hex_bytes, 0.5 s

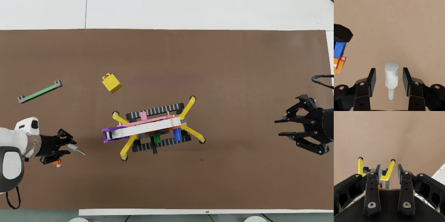R 330 486 9, -33 94 -3, 24 6 -97, 35. L -402 730 -70, 22 97 -13, 51 0 86, 44. Camera 748, 0 99 11, 100 0 0

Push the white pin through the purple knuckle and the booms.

8008008008008008009867FB8018028008008008A0
